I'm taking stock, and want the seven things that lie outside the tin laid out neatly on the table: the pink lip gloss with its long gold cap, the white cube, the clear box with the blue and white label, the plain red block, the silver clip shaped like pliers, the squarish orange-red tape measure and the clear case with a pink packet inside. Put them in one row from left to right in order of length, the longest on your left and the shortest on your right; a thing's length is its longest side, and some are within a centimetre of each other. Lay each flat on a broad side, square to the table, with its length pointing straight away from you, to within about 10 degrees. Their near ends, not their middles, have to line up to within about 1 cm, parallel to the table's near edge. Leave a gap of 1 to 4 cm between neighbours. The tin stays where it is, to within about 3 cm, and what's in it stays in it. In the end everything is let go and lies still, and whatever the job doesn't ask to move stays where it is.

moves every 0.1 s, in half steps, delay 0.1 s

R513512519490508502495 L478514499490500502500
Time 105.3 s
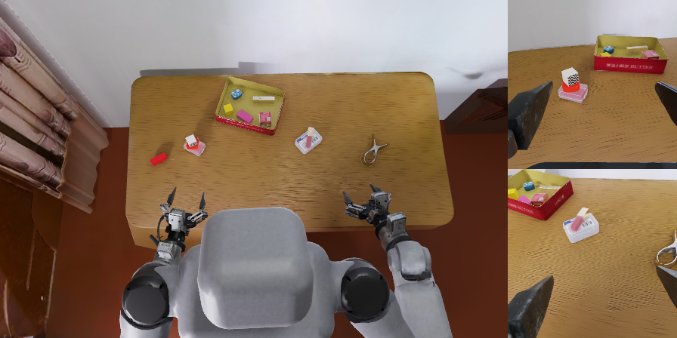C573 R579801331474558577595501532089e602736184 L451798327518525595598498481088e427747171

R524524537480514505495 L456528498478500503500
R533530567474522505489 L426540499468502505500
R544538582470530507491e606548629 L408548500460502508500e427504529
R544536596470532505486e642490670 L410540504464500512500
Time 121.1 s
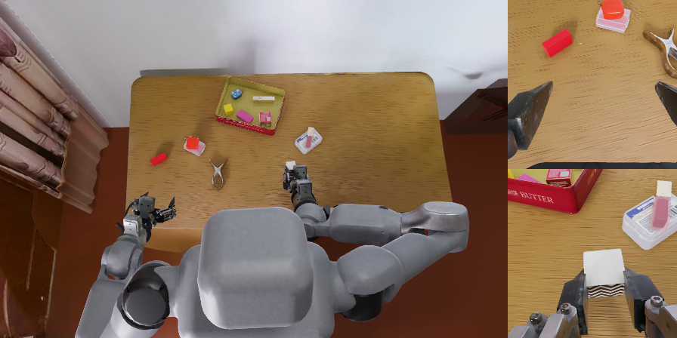C573 R534833358488566574599500516031e625750287 L425815327516564575598497481088e402746182

R622514461500512500490
R620518463502512500490
R599530468500510498490
R579542473498506496490
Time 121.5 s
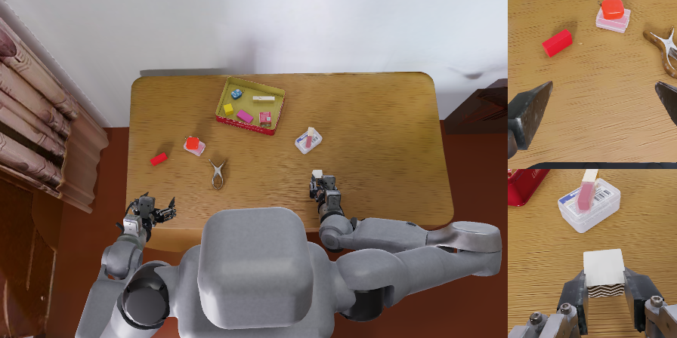C573 R557836351493565576600501508031e634740274 L425815327516564575598497481088e402746182

R543544484
R528546491500504498490
R506536496e494526494
R500530496e494524492
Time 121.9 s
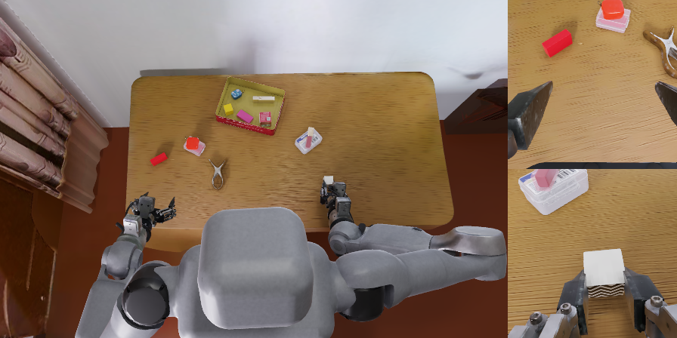C573 R566844348496565576600499505031e635738271 L425815327516564575598497481088e402746182

R500522498
R500516500
R498508502
hold
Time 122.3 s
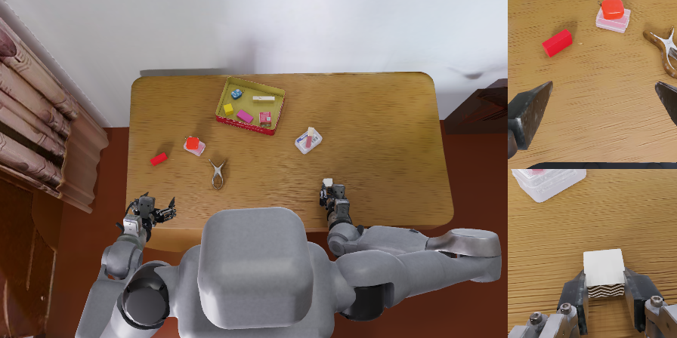C573 R566848348497565576600499505031e635742270 L425815327516564575598497481088e402746182

hold
hold
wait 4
R500498500500500500514
R500496500500500500514
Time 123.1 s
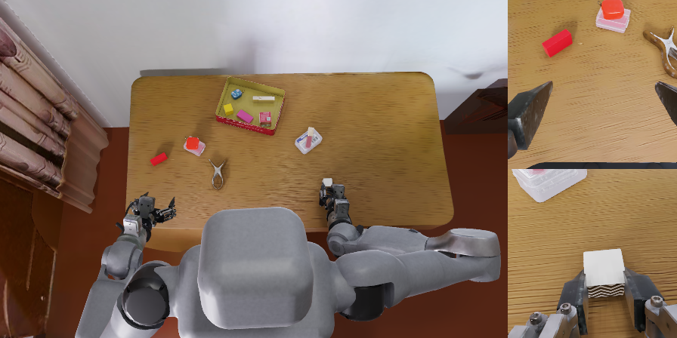C573 R566848348496565576600500505031e634742270 L425815327516564575598497481088e402746182

R500498500500500500512
hold
hold
hold
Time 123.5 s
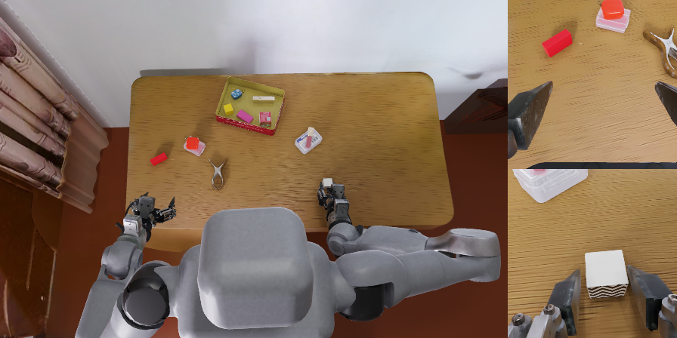C573 R566848348496565576600500505043e635741270 L425815327516564575598497481088e402746182

hold
R500474500
R500450500
R487428525490506502500
R474418547482514505500
R452410588484516507506
